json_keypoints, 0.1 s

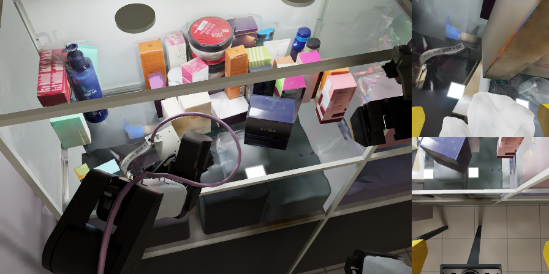R 194 -274 313, 48 -1 -88, -2 -100 0, 94. L 373 62 43, 78 1 -63, 21 -94 25, 93. Camera -101 97 820, 55 -12 -83, -22 -98 0
{"right": {"points": [136.4, -273.4, 417.7, 195.1, -217.1, 312.5, 193.3, -331.5, 312.5]}, "left": {"points": [279.6, 61.1, 118.8, 384.9, 8.8, 57.2, 360.6, 116.0, 29.1]}}

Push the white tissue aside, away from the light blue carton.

{"right": {"points": [136.3, -273.4, 417.7, 195.1, -217.1, 312.6, 193.3, -331.5, 312.6]}, "left": {"points": [280.2, 57.4, 106.1, 383.2, 3.4, 41.8, 360.0, 112.2, 15.0]}}
